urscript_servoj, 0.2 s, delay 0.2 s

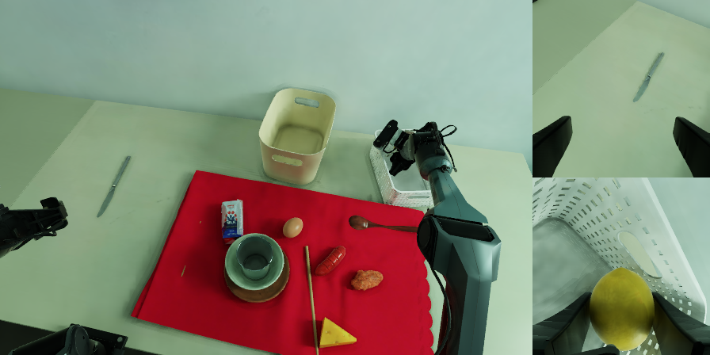R joints 0 151 -131 -14 37 -51, 649 -333 45, 63 -14 -76, 64 -46 62, 53. L joints 34 42 -31 0 37 0, 188 424 218, 62 41 -67, 56 -83 1, 99. Camera 5 -45 694, 59 11 -80, 18 -98 0
servoj([-0.0002, 2.6305, -2.2834, -0.2443, 0.6418, -0.8830]) # right
rq_move(119) # right
servoj([0.5936, 0.7383, -0.5382, -0.0083, 0.6472, 0.0020]) # left
rq_move(3) # left

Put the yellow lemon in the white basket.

servoj([-0.0017, 2.6312, -2.2909, -0.2362, 0.6440, -0.8868]) # right
rq_move(129) # right
rq_move(0) # left
